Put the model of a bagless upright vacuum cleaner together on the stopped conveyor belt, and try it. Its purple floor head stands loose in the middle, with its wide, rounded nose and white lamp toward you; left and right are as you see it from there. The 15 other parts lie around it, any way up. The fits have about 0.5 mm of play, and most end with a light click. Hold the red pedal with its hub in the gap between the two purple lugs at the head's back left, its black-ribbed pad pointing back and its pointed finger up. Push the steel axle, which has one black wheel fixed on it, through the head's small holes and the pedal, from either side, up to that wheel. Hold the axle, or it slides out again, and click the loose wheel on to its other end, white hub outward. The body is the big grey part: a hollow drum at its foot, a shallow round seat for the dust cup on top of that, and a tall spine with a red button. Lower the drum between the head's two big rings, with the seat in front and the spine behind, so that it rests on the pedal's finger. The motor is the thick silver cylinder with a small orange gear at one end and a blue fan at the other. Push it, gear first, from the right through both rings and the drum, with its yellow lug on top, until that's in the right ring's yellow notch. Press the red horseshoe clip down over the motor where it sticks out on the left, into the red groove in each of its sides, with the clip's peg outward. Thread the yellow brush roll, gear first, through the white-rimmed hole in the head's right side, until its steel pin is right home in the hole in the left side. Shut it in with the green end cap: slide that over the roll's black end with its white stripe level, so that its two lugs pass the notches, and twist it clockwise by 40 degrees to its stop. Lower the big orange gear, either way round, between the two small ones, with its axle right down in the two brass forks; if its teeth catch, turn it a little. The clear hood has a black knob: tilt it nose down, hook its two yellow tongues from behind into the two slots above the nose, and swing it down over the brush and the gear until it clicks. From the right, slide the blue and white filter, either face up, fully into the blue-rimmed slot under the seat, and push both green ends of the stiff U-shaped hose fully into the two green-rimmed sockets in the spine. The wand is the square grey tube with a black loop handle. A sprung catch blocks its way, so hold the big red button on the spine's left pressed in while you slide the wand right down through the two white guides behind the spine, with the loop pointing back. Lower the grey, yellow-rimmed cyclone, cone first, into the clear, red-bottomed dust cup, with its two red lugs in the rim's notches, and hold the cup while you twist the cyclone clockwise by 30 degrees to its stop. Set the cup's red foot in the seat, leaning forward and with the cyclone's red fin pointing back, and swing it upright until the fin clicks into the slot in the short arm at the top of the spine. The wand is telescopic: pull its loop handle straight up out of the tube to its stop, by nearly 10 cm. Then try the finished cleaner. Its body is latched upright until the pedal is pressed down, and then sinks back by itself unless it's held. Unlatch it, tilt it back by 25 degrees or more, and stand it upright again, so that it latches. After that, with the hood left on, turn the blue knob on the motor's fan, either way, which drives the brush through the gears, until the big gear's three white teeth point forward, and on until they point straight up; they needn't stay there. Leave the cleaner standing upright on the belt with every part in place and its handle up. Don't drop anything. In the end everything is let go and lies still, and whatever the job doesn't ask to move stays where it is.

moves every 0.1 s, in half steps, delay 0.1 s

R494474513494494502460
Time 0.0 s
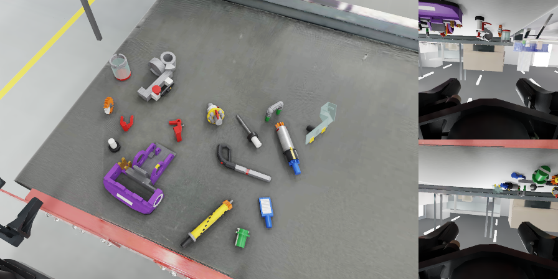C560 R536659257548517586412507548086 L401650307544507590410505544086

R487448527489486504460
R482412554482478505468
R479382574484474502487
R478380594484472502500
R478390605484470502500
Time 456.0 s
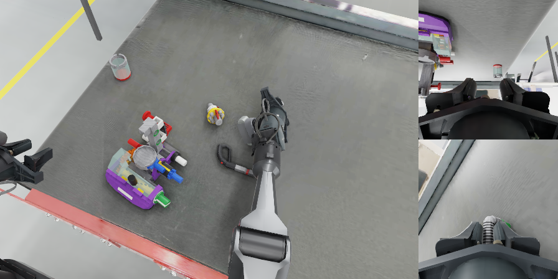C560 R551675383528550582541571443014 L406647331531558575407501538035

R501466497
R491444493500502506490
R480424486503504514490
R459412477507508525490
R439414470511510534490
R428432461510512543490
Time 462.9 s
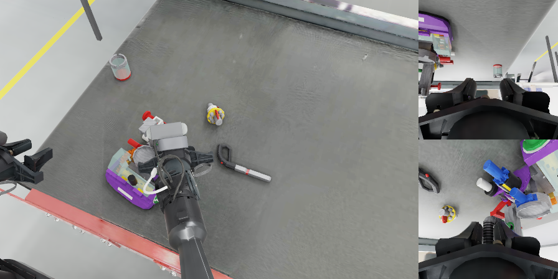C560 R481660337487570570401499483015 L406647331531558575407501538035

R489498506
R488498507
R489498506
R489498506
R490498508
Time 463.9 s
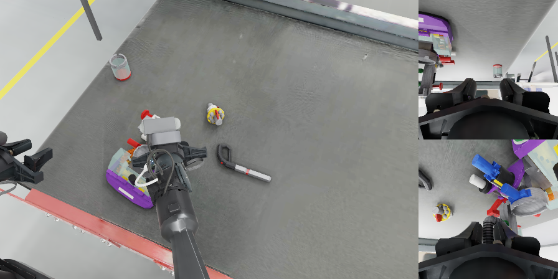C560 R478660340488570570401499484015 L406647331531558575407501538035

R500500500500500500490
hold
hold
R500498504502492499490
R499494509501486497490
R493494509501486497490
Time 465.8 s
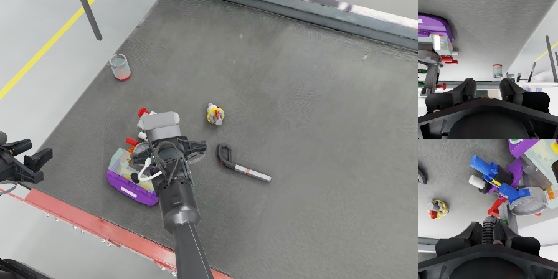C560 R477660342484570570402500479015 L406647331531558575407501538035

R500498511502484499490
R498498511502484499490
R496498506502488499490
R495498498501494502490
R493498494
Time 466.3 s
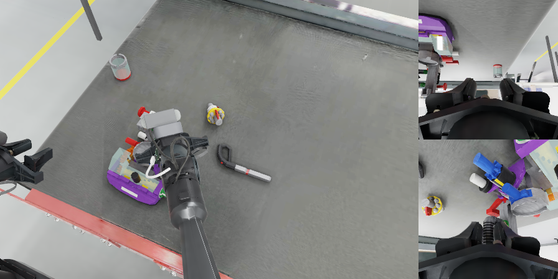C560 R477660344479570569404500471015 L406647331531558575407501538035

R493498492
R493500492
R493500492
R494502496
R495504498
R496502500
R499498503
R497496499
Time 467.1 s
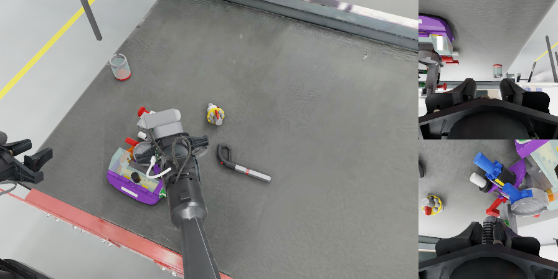C560 R477660344479570569405501470015 L406647331531558575407501538035

R494494496
R494496496
R493500494
R494500496
R495500498
R495498498
R495498498
R495500498
R495500498
R495498498
R495498498
R497500497
R497498497
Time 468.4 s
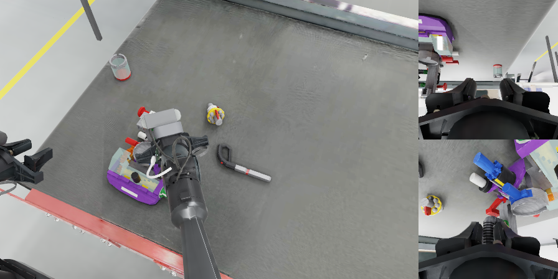C560 R477660344479569569405500470015 L406647331531558575407501538035

R497498497
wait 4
R496500500
R493502503499500498490
R489500506
R488500507
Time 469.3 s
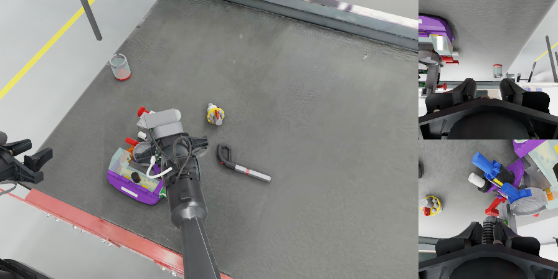C560 R476660344478569569404499471015 L406647331531558575407501538035

R488500507
R488500507
R491500505
R493500503
R493500503
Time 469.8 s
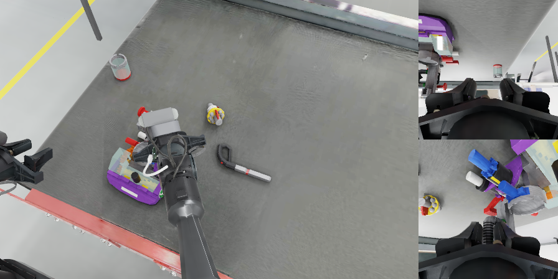C560 R475660345479570569404499471015 L406647331531558575407501538035

R495500504
R495500504
R500500500
R500500500
hold
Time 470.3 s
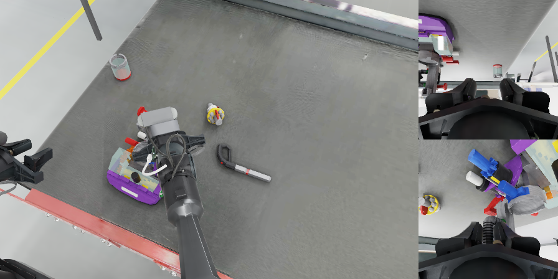C560 R475660345479570568404500471015 L406647331531558575407501538035

hold
R505498502500500500518
R511496502501502497518
R511498502501502497514
R516498503
R523490493
R526480484
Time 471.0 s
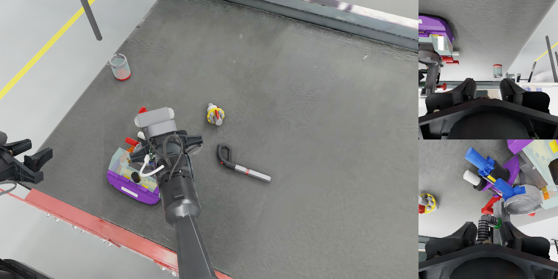C560 R474660345478570568405501469031 L406647331531558575407501538035

R529474474
R530470467
R527472464
R524474463496502500500
R522486473
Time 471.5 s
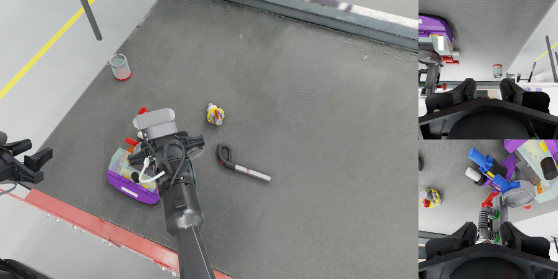C560 R475653339478568570405500469031 L406647331531558575407501538035

R520498484
R520508490
R519510493496504500500
R519510493496504500500
R518508495
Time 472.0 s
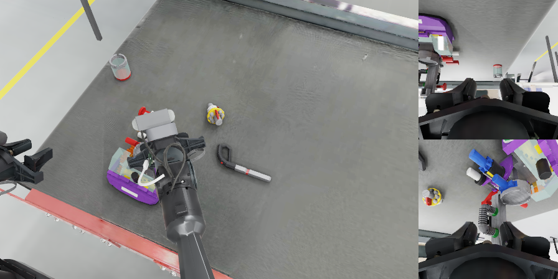C560 R475652338478569569405501469031 L406647331531558575407501538035

R516506496
R513504499
R511502500
R504500500
hold
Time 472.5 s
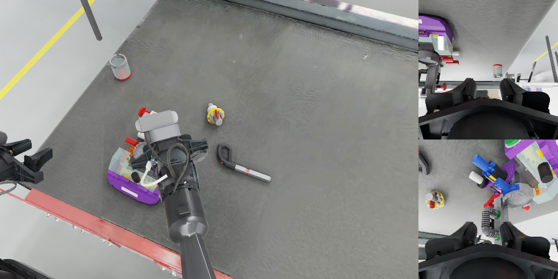C560 R477652337479570569405501470031 L406647331531558575407501538035

hold
hold
R521488481503506501533
R541476461503510503533
R535476468505510502519
R548480473507514502500
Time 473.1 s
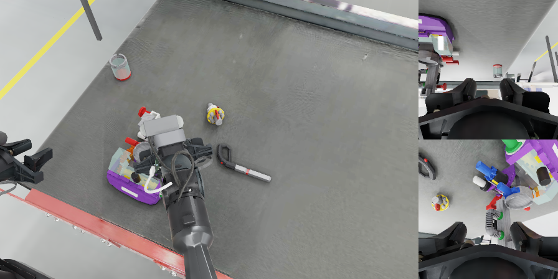C560 R481650332480569569403499474064 L406647331531558575407501538035

R558488472507518502500
R570492469505520502500
R576506486504524500500
R579520504503526501500
R561524513502522499500
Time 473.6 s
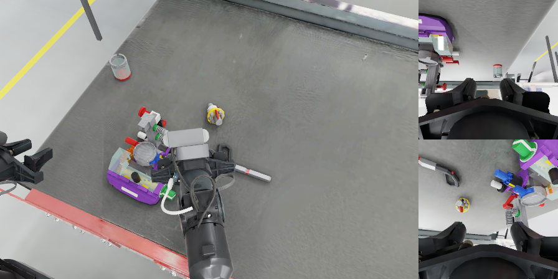C560 R493648327488567573401497487064 L406647331531558575407501538035

R553536531498518501500
R546546547497516499500
R545560562495516498500
R541564570495514498500
R526540552497508499500
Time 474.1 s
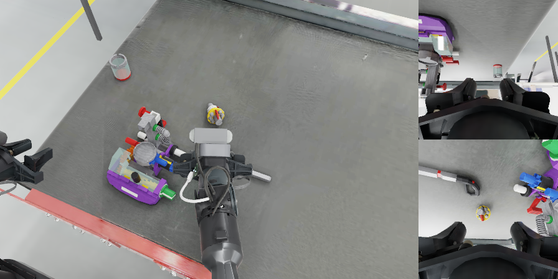C560 R504656332498570572400495502064 L406647331531558575407501538035

R524540551499506498500
R524544557499506498500
R518534547
R518540547499504496500
R518540547499504496500
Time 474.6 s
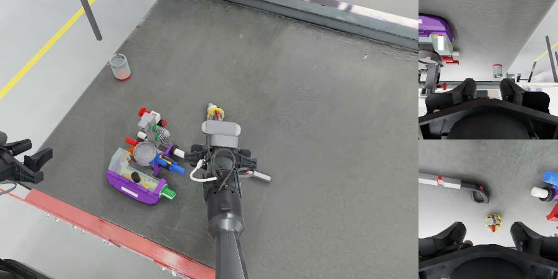C560 R509667341502573568401494509064 L406647331531558575407501538035

R517534545
R515534535500502496500
R511528528500502496500
R508524527
R507518523
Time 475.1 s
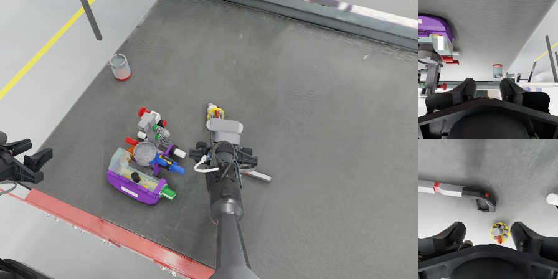C560 R511675346505575566401495512064 L406647331531558575407501538035

R505512519
R504508516
R503508514
R502510512
R502512510
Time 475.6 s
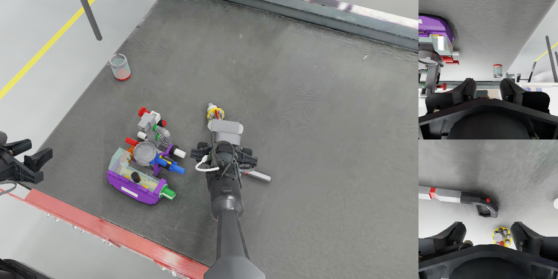C560 R512678347505574567401495513064 L406647331531558575407501538035

R501514508
R502512506
R501508504
R501506502
R501504502
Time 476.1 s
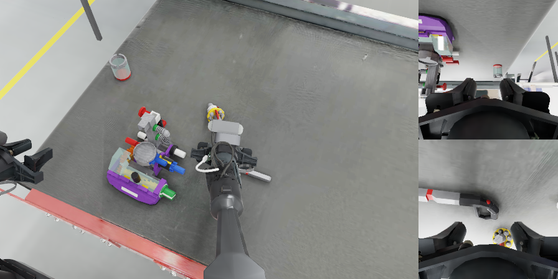C560 R512680348505574567401495513064 L406647331531558575407501538035

R501504502
R501504502
R501504502
hold
hold
hold
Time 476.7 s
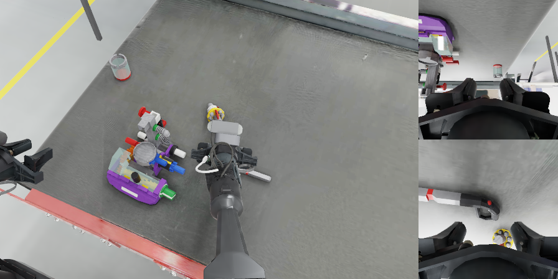C560 R512680348505574568401497512064 L406647331531558575407501538035

hold
R500510506
R501518513
R503520514
R502512516
R503502520
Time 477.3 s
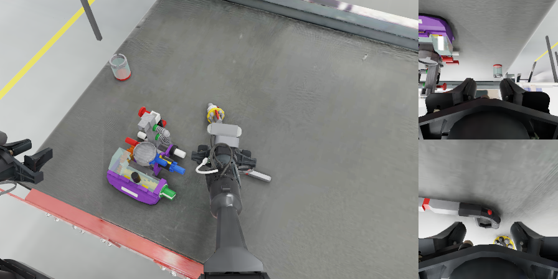C560 R512685349505575566401497511064 L406647331531558575407501538035

R503494520
R503494520
R503496518
R501498521
R502496516
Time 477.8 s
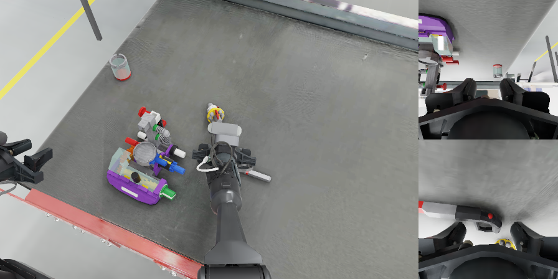C560 R512687352505574567401497511064 L406647331531558575407501538035

R502496510
R502496506
R501496504
R501496504
R501496504
R501496504
R503496503
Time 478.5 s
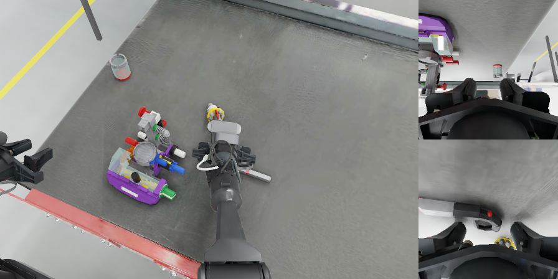C560 R512687353505574568401497511064 L406647331531558575407501538035

R503496501
hold
hold
R500498500500502500460
R500498500500502500460
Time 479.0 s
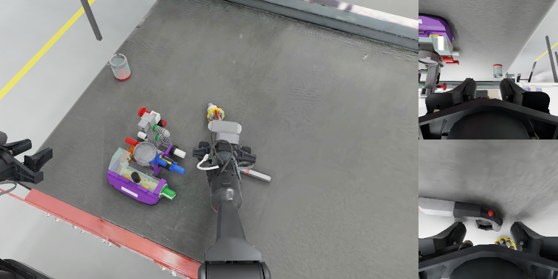C560 R512687353505574567401497511050 L406647331531558575407501538035

R500498500501500502460
R498498501500498500462
R498498501499498498462
R500498500500500500462
hold
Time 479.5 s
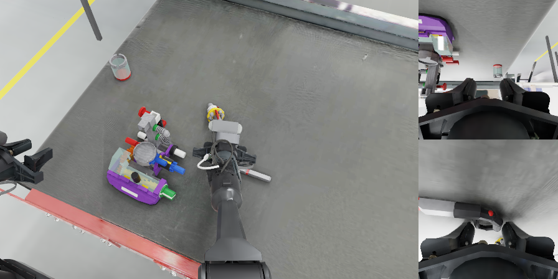C560 R513687353505574567401496512039 L406647331531558575407501538035

hold
hold
hold
R500482500 L507496529508500499464
R500466500 L514490559517498500464
R500468500 L512490553517498500479
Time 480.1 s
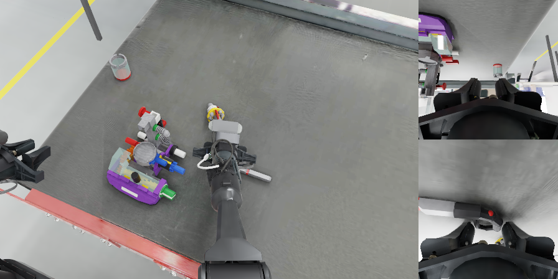C560 R513686353506574567401497511039 L407647334531556576408499538001

R496452506506502504490 L523484560522500496500
R493440511510504505490 L532482567526504496500
R494432513511504507490 L539480575530506495500
R488420519519506510490 L550478571531510492500
R484412525525506514490 L559476565533514492500
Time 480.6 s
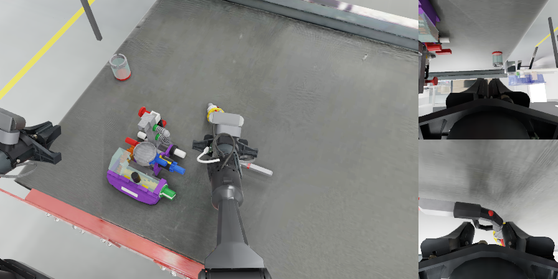C560 R513678355506572570401495513039 L412647346533546583408495539000

R483414528525508516490 L561476554532516488500
R477406530529508519490 L568478543530520484500
R473400531531508520490 L572480532528522483500
R475402529531506518490 L569478525525522482500
R472398528533504520490 L568478515523524481500
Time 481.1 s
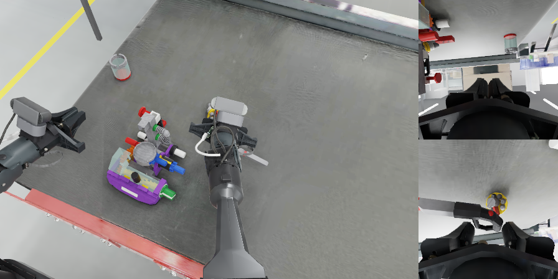C560 R510664360504562578403483518039 L424649357545531584413492549000

R471394526534502521490 L569478508522524479500
R472398523533502520490 L565478501520524480500
R471392520532502522490 L561478496517524478500
R468388517533504526490 L557478491515524477500
R470394516533502524490 L551476489513522478500
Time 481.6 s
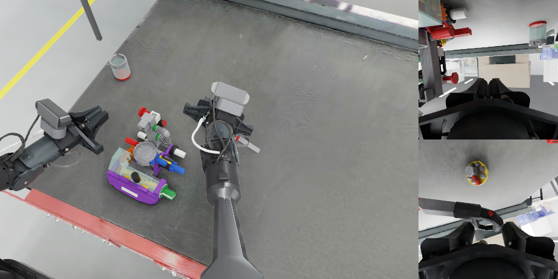C560 R507649364501549587407468519039 L437652359560519578421495562000

R468390512534500528490 L547476495511518479500
R468386510536498527490 L543476501510514481500
R469396508533498524490 L536474504509510484500
R465392505532498528490 L533472513506506487500
R462386502534496532490 L534470521505502490500
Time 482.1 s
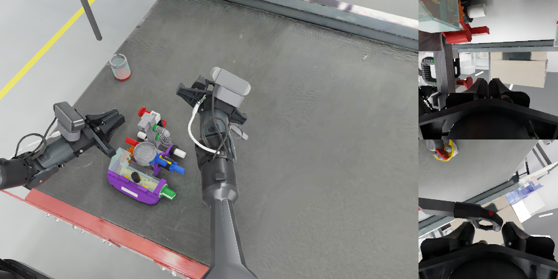C560 R502634367496534594414450515039 L446655359569513571428499570000

R468400499531496525490 L527468520505502492500
R464394496533494530490 L522474519505500492500
R460390496533494537490 L517478523503498492500
R468406495528494530490 L513474517503498492500
R465402492527492532490 L504466509505496492500
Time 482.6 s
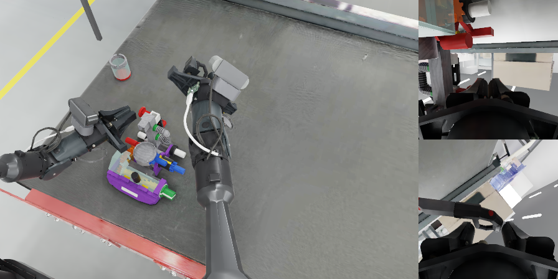C560 R497620368491520598425434507039 L452657363571513569430500572000

R462398489529490536490 L499460503505496492500
R454394485531486542490 L496458501505496492500
R449394483532484544490 L496458501506498493500
R446402482530480544490 L496458501508498493500
R444410481528480545490 L496460500506498493500
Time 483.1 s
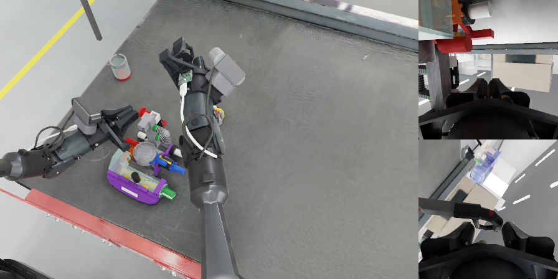C560 R490608368485505599445417496039 L453657364571513569430500571000

R444422481523478545490 L496468500504498494500
R444432481521478543490 L498480501
R446446482515476546490 L498492501
R445462485512476543490
R453482490509478535490
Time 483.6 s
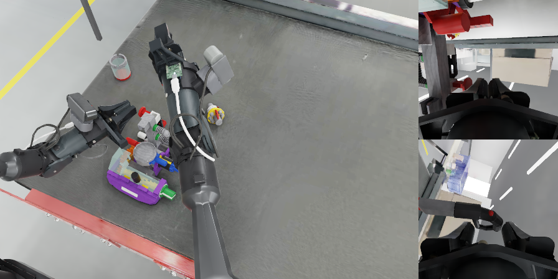C560 R480598366475489596476404483039 L452653364570510570429501571000

R461500493507482523490
R471510496504486516490
R478512498504490511490
R481510496505494507490
R485508495504496505490
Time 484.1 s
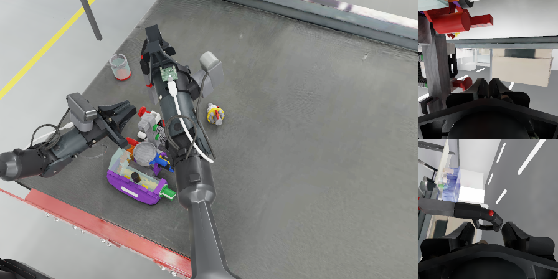C560 R476600366470486594487403481039 L452653364570510570429501571000

R490508495504496505490
R492508495506496504490
R492506495506496504490
R492500497505498502490
R494496496505498502490
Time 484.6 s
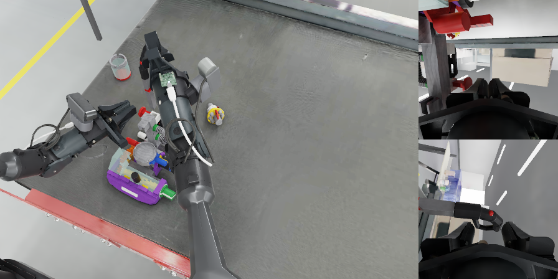C560 R475604366469486594488402482039 L452653364570510570429501571000

R494492496505498502490
R494492496506498504490
R494492496506498504490
R494490496506498504490
R494492496
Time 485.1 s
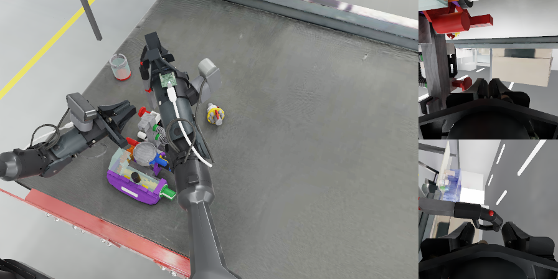C560 R475603365469485594489403481039 L452653364570510570429501571000

R495496498
hold
hold
hold
hold
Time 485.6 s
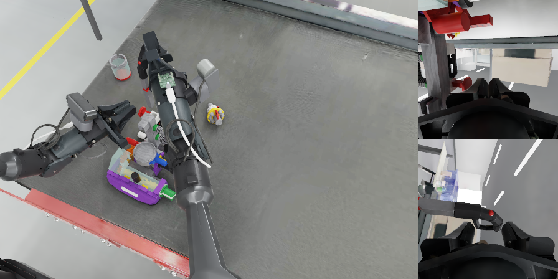C560 R474603365469483594490403479039 L452653364570510570429501571000

R499508503
R498514505499498498490
R498520505
R498524505
R499522503
R501520502
R502514499
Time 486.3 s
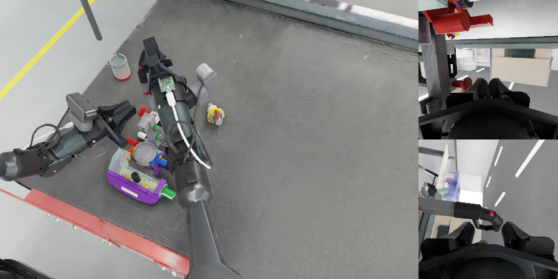C560 R473607366468484593490403480039 L452653364570510570429501571000

R502512499
R501512497
R501512497
R502508499
hold
